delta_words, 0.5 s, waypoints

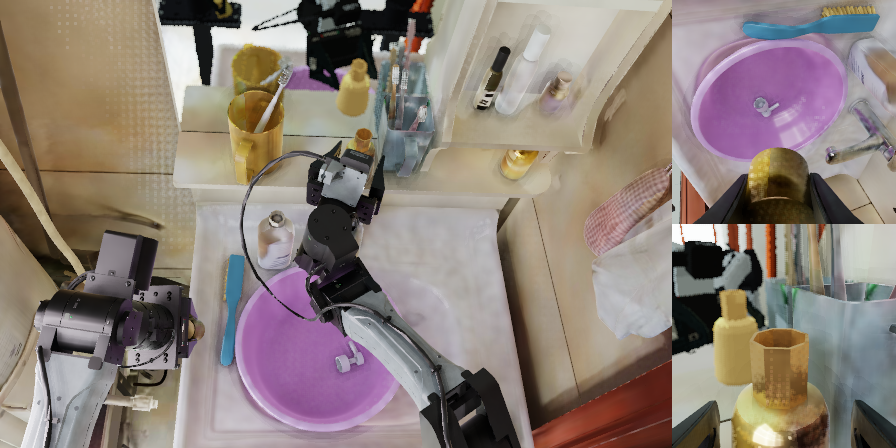R 96 719 539, 34 -9 94, 94 0 -34, 66. L -137 792 283, 32 90 29, -3 -30 95, 29. Camera 1058, 7 86 50, 100 -9 0

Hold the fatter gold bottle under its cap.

R right 1 down 14 away 8 tipnear 1 tipright 1 close 27 L right 0 tipaway 0 close 11
